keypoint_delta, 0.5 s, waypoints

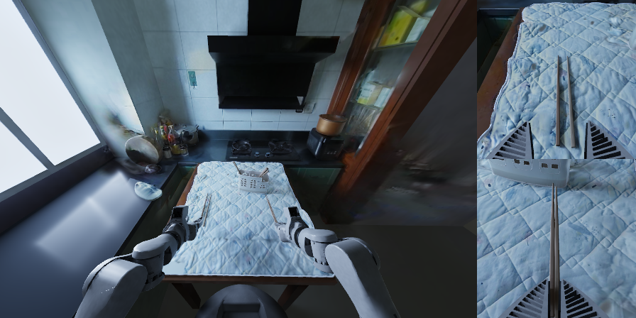R 203 641 380, -7 77 64, 99 0 11, 10. L -209 598 382, 0 67 75, 100 0 0, 60. Base. Camera 699, 0 55 84, 100 0 0

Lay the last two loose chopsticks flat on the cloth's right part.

R516506511516500503496500499 L500500500504500500495500500 B500500500
